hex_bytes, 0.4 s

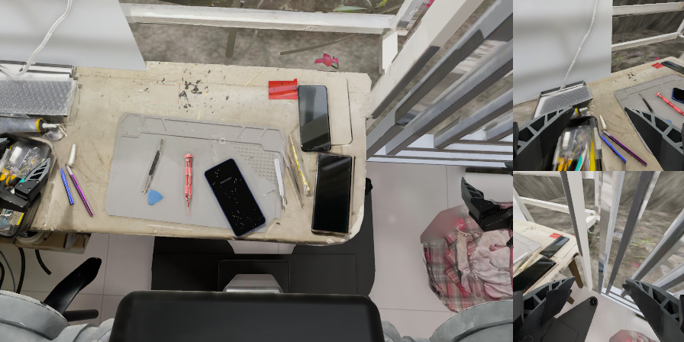R 411 781 132, -29 60 75, 93 -1 36, 79. L -412 767 171, 33 57 75, 90 4 -42, 79. Camera 925, 0 98 18, 100 0 0

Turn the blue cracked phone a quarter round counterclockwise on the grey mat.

8008008008008008000008868B68F275881885C000
